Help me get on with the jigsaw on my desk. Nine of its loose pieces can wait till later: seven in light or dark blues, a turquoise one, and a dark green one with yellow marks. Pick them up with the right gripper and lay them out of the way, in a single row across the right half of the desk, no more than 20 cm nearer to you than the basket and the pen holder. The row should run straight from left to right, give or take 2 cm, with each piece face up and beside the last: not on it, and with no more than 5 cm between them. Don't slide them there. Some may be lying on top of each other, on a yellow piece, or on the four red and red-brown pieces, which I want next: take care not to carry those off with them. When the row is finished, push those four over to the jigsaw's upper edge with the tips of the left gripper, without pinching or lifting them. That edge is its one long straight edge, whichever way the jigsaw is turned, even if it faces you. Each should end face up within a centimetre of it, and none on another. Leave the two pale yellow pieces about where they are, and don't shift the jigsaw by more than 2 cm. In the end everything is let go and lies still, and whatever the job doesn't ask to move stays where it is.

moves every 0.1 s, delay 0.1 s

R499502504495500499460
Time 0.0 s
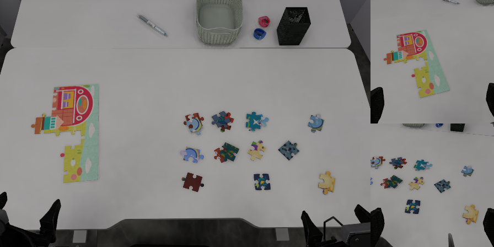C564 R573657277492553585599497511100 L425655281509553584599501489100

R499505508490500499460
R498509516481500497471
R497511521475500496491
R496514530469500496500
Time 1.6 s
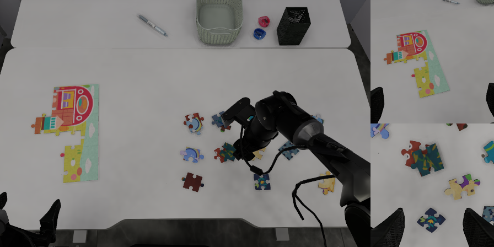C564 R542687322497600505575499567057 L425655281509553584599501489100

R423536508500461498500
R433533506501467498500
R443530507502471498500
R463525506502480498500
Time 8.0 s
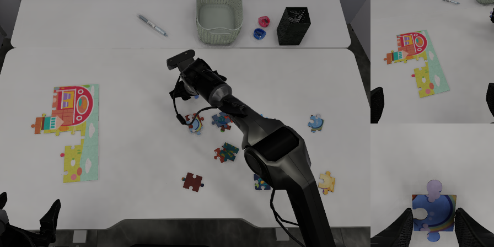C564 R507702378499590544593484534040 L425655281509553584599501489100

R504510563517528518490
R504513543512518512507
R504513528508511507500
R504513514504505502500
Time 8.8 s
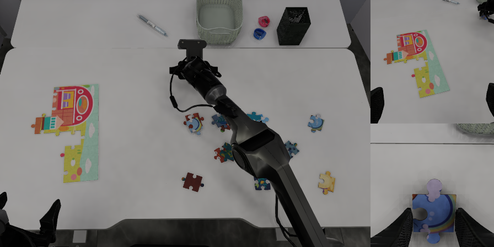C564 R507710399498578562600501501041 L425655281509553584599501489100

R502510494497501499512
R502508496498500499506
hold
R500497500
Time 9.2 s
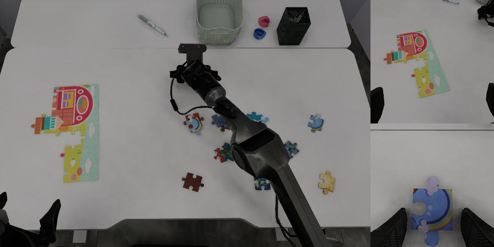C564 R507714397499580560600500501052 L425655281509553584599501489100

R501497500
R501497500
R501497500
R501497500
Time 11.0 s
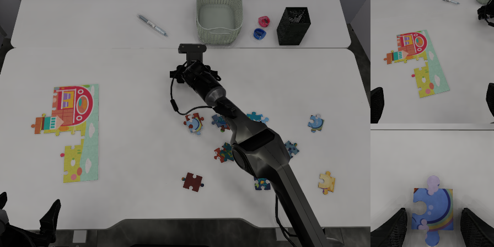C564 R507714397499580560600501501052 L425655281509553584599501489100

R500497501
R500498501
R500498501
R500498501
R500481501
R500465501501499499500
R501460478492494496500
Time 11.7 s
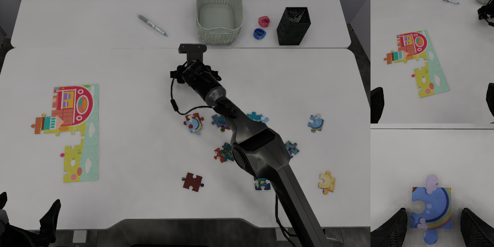C564 R508713397500581559600499501052 L425655281509553584599501489100

R500461456484489493500
R500473430475482492500
R500487415469478491500
R500500412468477493500
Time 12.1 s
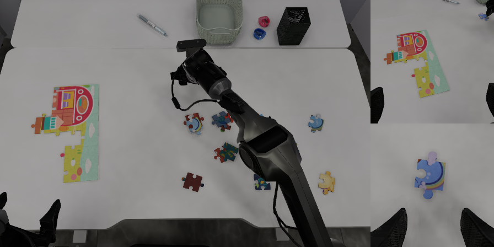C564 R508702386501588547599494510052 L425655281509553584599501489100

R500505415469477494500
R500510431475481497500
R499512446480485499500
R498516469487491500500
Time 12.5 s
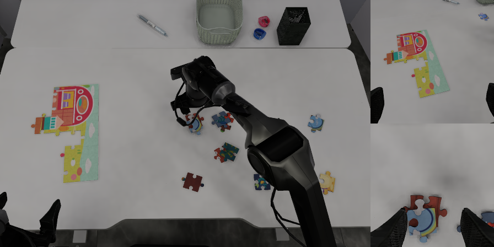C564 R508704357500599511593496538052 L425655281509553584599501489100

R497518485491495499500
R497514495495499500500
R498513497
R498507498
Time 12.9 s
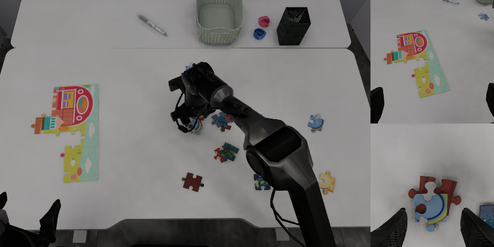C564 R508708352500600503590499543052 L425655281509553584599501489100

R497503500
R498503499
R498503499
R498503499
R498503499
R498503499
R498503499
R498503499
R498503499
R499503499
R499503499
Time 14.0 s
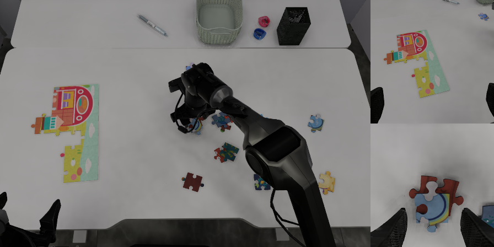C564 R508709351500600502590499543052 L425655281509553584599501489100

R499503499
R499503500
R499503500
R499502500
R499502500
hold
R499502500
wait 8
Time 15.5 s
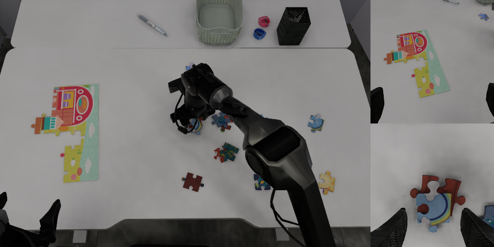C564 R508709351500600501590500543052 L425655281509553584599501489100

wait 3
R501503501501499499500
R502505501501498499500
R502507501501497499500
R501508501501499499500
R501508501
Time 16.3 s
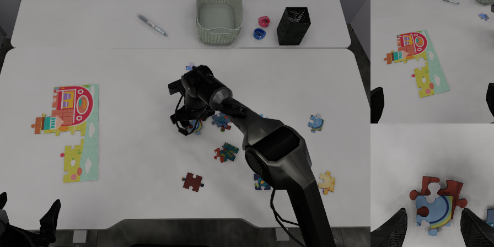C564 R508711351500600501590500544052 L425655281509553584599501489100

R500508500500501500500
R500508500
R500508500
R500505501
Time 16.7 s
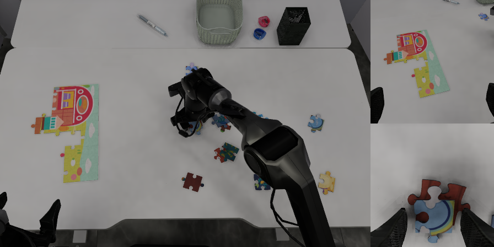C564 R508714350500600501590500544052 L425655281509553584599501489100

R500506501
R500508501
R500507500
R500510500
R500500500
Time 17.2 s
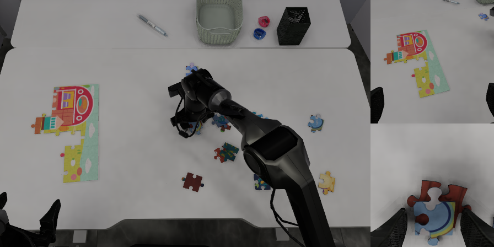C564 R508714351499600501590500544052 L425655281509553584599501489100

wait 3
R500501500500500500482
R500501500500500500482
R500501500500500500490
R501501500500500500495
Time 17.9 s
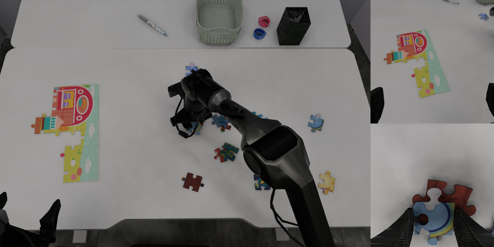C564 R507714351499600501590500544039 L425655281509553584599501489100

R501501500500500500495
hold
R500501499500500500506
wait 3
R502488501501500500490
R503476502503500501490
R508460523510505502490
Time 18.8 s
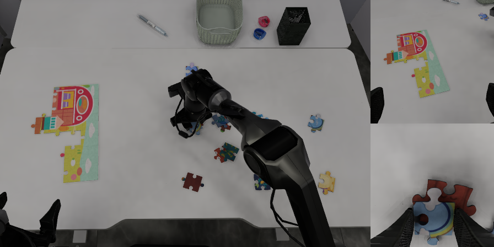C564 R508714350499600502590500544039 L425655281509553584599501489100

R511446546518510504490
R519455569522517504490
R526469583524522503490
R529484589524524504490
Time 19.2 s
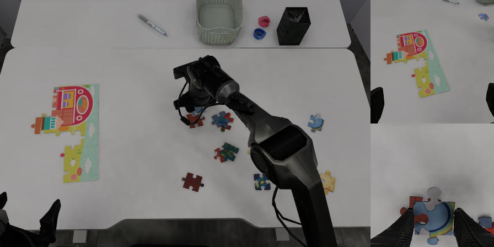C564 R510704360497599514593497537038 L425655281509553584599501489100

R529496589524524505490
R526506578522521506490
R522512569520518507490
R515519546514511505506
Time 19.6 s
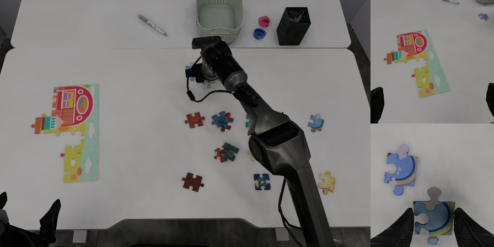C564 R519703387500592539599495511038 L425655281509553584599501489100

R510523526508507503500
R505519513505503501500
R503514508504501500500
R499515502501500500500
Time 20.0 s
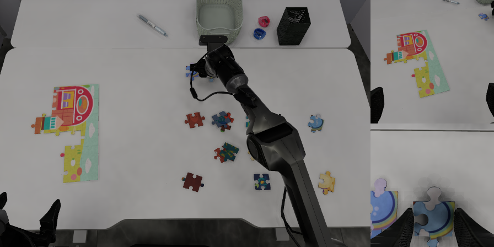C564 R522711398500587549600499501039 L425655281509553584599501489100

R496515497499500501500
R497511496498500500514
R499509496498501500512
R499505496498501500506
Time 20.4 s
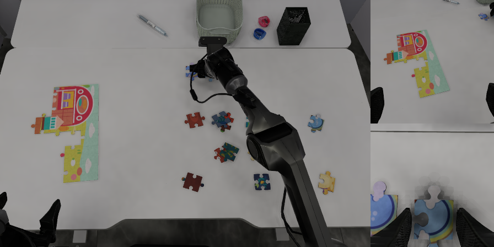C564 R522713399500586550600500501047 L425655281509553584599501489100

R499499498
R499499498
R499499498
R499499498
R499499498
R499499498
R499499498
R499499498
hold
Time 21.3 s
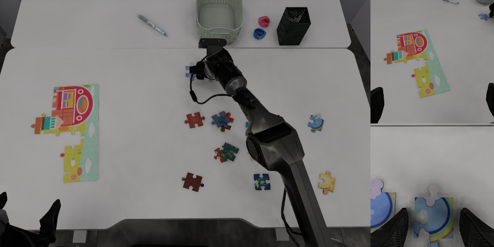C564 R522714399500587550600500500050 L425655281509553584599501489100

hold
hold
hold
hold
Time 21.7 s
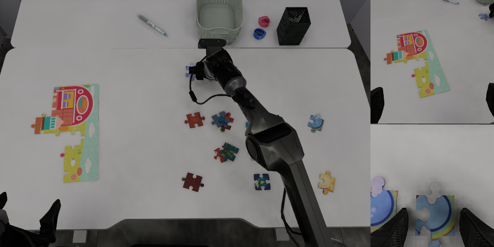C564 R522714398500587549600500500050 L425655281509553584599501489100

R501483501501499500500
R501467501501498500500
R504462479494493496521
R507461460488487494521
R511471437481480492511
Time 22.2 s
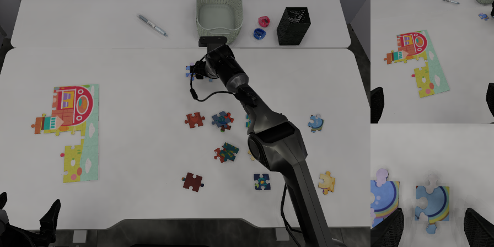C564 R523708393501590544600497504065 L425655281509553584599501489100

R512483424477476492500
R513495421476475493500
R512501424476475495500
R508506442482480497500
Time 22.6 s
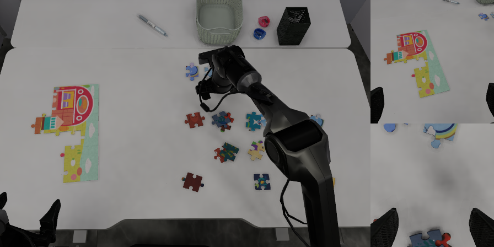C564 R526703372501598521596494526070 L425655281509553584599501489100

R505509458487484499500
R502515477493490500500
R501520489496494500500
R500514499500498501500
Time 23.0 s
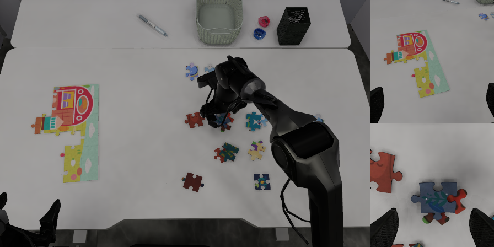C564 R528707353501600500589499545070 L425655281509553584599501489100

R499508503501501501500
R499504504
R499503505
R499502505
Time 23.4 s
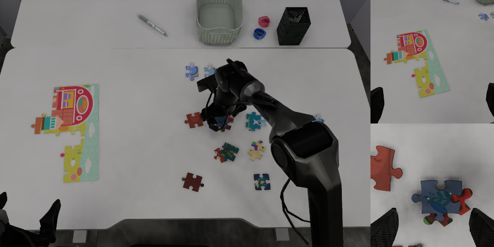C564 R528709352501600499589499546070 L425655281509553584599501489100

R499502505
R499502505
R499502505
R499502505
R499502505
R499502505
R499501505
R499500505
R499499504
R499499503
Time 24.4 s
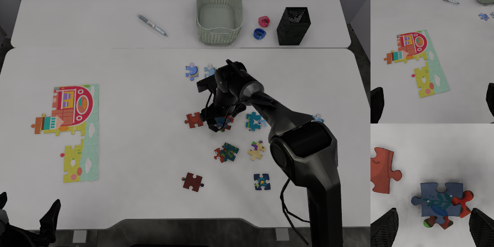C564 R528710352501600499589499546070 L425655281509553584599501489100

R499498503
R500498503
R500498503
R500499503
R499499503
R499498502
R499498502
R500498503
R500498503
R500498503
R499498503
R499498502
R501501503502499501500
R502503505
R504505505502498501500
R503507502
R502509500
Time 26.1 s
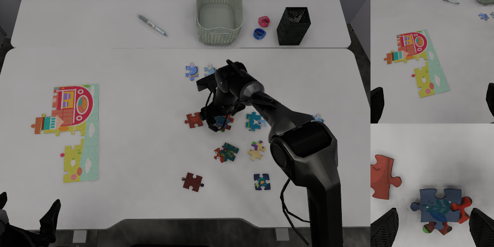C564 R528711354500600502589499546070 L425655281509553584599501489100

R501509498500500500500
R501510498
R501510498
R501508498
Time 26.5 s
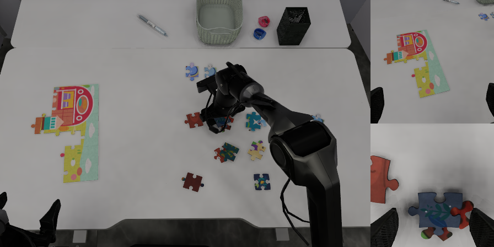C564 R528713354499600503589499546070 L425655281509553584599501489100

R501508498
R501509499
R501508499
R501509498
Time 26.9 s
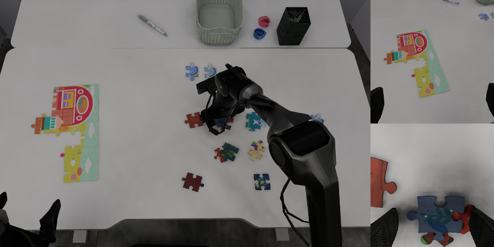C564 R528715354499600503589499546070 L425655281509553584599501489100

R501511498
R501511498
R500500500
R500500500500500500500
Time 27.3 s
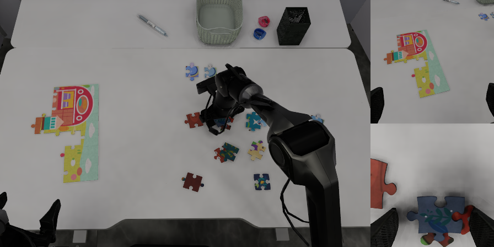C564 R528715354499600503589499546070 L425655281509553584599501489100

hold
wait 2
R501502499500500500481
R501501499500500500481
R501502499500500500489
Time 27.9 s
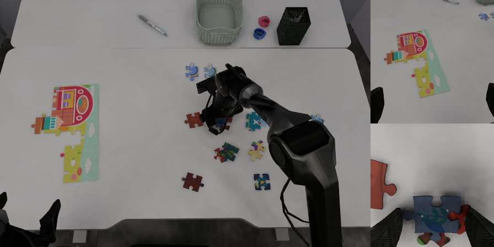C564 R528715355499600504589499546059 L425655281509553584599501489100

R501501498499500500495
R501501498499500500495
R501501498499500500495
R500501498499500500505
R500501498
R500501498
R500501498
R500501498
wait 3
R500487502501500500490
R500473505502500500490
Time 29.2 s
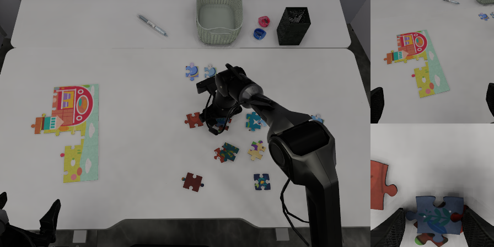C564 R527715355499600504589500546056 L425655281509553584599501489100

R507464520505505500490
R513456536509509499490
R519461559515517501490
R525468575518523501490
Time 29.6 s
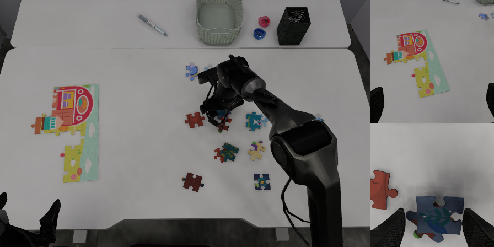C564 R528706361498600508591498541056 L425655281509553584599501489100

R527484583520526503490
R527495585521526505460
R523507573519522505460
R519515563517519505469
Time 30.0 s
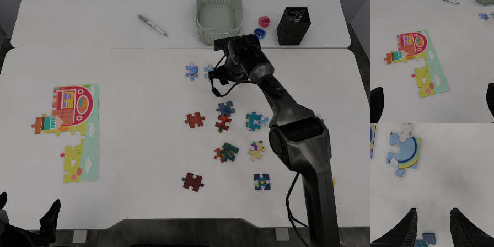C564 R536703385499596527599497515021 L425655281509553584599501489100

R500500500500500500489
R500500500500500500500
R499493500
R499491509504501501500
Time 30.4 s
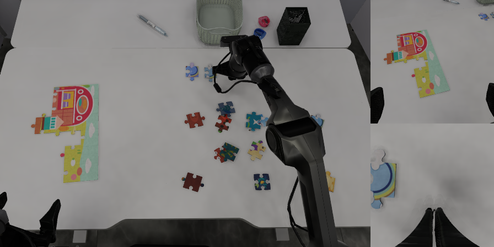C564 R539708391501595530600497507000 L425655281509553584599501489100

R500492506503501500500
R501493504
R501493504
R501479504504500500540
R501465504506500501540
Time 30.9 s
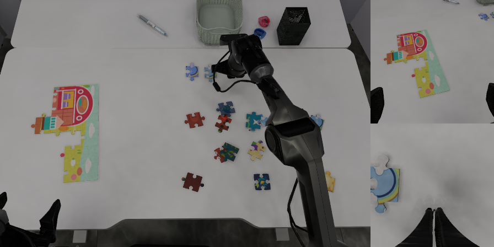C564 R538708392500595531600498507005 L425655281509553584599501489100

R498462482500496500540
R494463460493492498540
R489482443488489498527
R484499436485487498512
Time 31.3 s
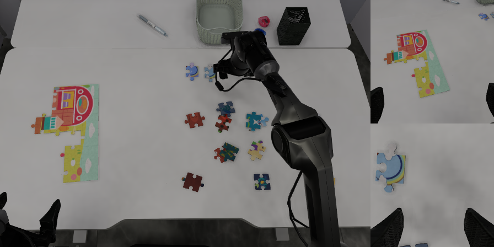C564 R538700384499596527599498511065 L425655281509553584599501489100

R487517445484489498500
R492526457484492497500
R496520477489495498500
R498513492493497498500
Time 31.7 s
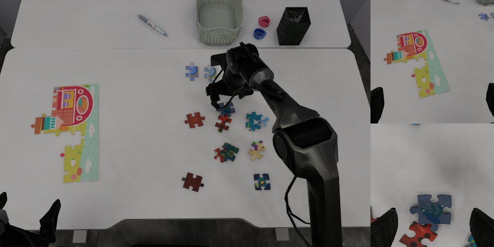C564 R533705368498599511598500521071 L425655281509553584599501489100

R500507498497500498500
R501502502
R501498503
R501497503
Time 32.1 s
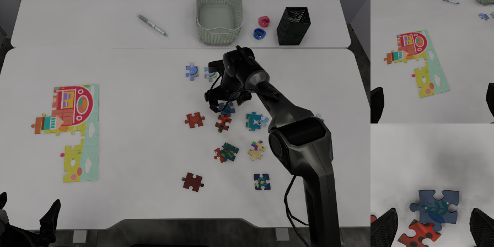C564 R532710365499600503597500523071 L425655281509553584599501489100

R501497503
R501497503
R502497503
R502497503
R501497503
R501497503
R501496503
R501496503
R501496503
R501496503
R501496503
R501496503
R502496503
R502496503
R501496503
R501496503
R501496503
R501496503
R501496503
R502496503
R501496503
R501496503
R501496503
R502496500501501500500
R503495498
R503499498
R502499500
R501499503503501500500
R500500503
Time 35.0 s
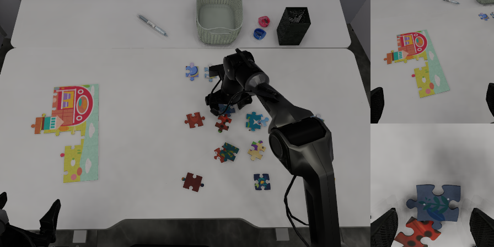C564 R533712363500600501597500523071 L425655281509553584599501489100

R500500504502501500500
R500500504
R501502504
R501504504
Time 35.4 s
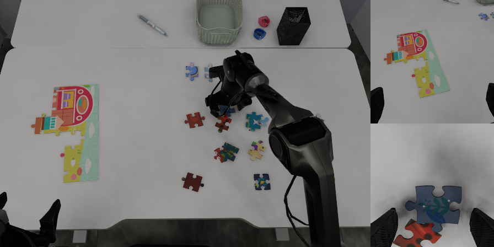C564 R533713363500600501597500522071 L425655281509553584599501489100

R500503504
R500504503
R500505503
R501504503
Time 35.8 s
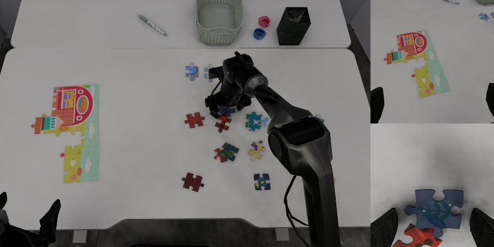C564 R533715363500600501597500522071 L425655281509553584599501489100

R500500500500500500500
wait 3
R500500500500500500479
R500500500500500500479
R501500500500500500489
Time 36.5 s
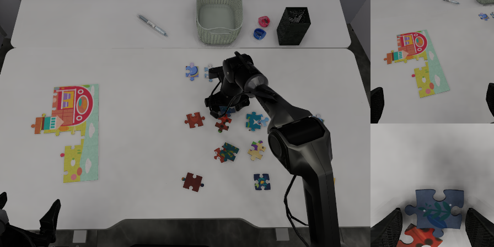C564 R533715363500600501597500522059 L425655281509553584599501489100

R501500501500500500495
R501500501500500499495
R500500500500500499495
R500500501501500500505
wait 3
R502487501502500500490
R502474501503500500490
R507457521510504501490
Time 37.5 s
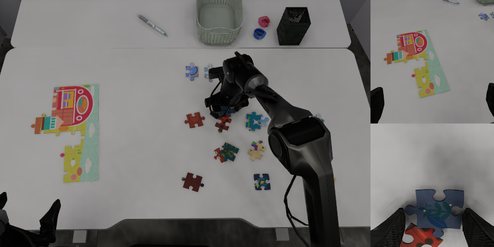C564 R533714363500600501598500522056 L425655281509553584599501489100

R510443542517507501490
R514454568523512502490
R518471584526515502490
R518497579523515502490
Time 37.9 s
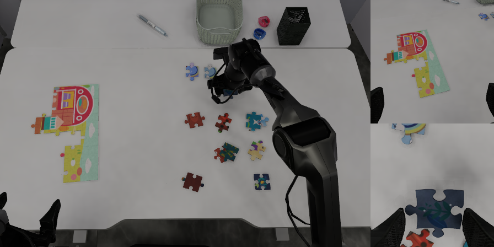C564 R534702376498598518599499515056 L425655281509553584599501489100

R517516569519513502490
R512523546513509501506
R509521529508505500500
R506518514504503499500
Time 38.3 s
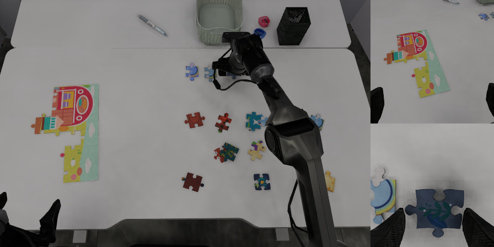C564 R539709395500594535600499502056 L425655281509553584599501489100

R504516507503501499500
R500508504502501500500
R495505502502500501500
R496503500500500501514
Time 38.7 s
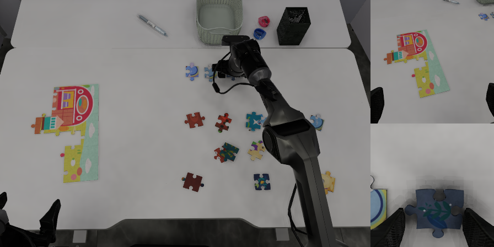C564 R539714397501593537600499500056 L425655281509553584599501489100

R498501500500500501511
R499499500500500500506
R499498500
R499498500
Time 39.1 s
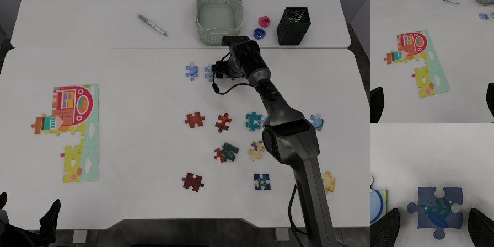C564 R539714397500593537600500500067 L425655281509553584599501489100

R499498500
R499498500
R499498500
R499498500
hold
hold
R501498501
R501498501
R501498501
R501498501
R501498501
R501498501
hold
R501498501
R501498501
R501498501
R501498501
R501498501
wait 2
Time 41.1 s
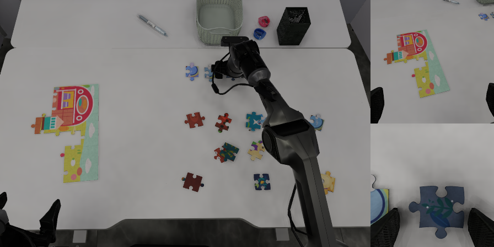C564 R539714397500593536600500500067 L425655281509553584599501489100

hold
hold
R500484501501500501500
R500470500502500501500
R499465481499504502494
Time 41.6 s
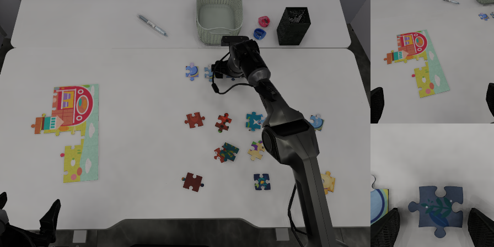C564 R539713397500593536600500500067 L425655281509553584599501489100

R497464463496507504494
R495475440492512505500
R492484427490514506500
R491492420489516506500
